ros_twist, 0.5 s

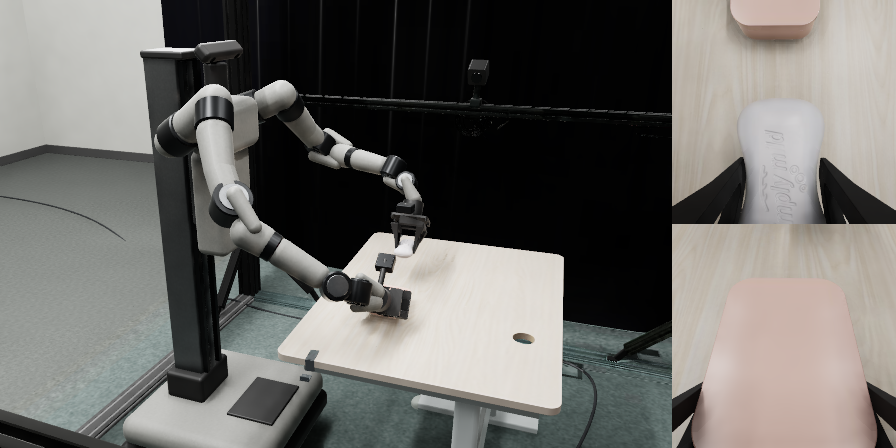R 479 -96 29, -3 84 -54, 100 3 -1, 86. L 470 128 88, 0 -57 -82, -100 0 1, 46. Camera 817 -1391 724, -32 88 -34, 94 34 0

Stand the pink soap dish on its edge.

right_twist: {linear: {x: 0.003, y: -0.025, z: 0.068}, angular: {x: -0.70, y: -0.01, z: 0.00}}
right_gripper: {position: 0.079}
left_twist: {linear: {x: 0.000, y: 0.000, z: 0.000}, angular: {x: 0.00, y: 0.00, z: 0.00}}
left_gripper: {position: 0.035}
